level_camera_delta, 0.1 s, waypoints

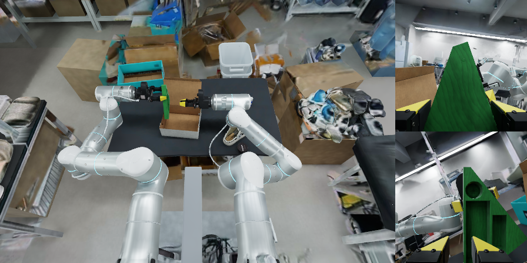R -123 1007 842, -100 0 1, 1 44 90, 26. L -226 978 894, 100 3 0, 0 -11 -99, 69. Camera 1266, -2 85 53, 100 2 0

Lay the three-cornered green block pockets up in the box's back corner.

R500500500500500500499 L503497499501500500459
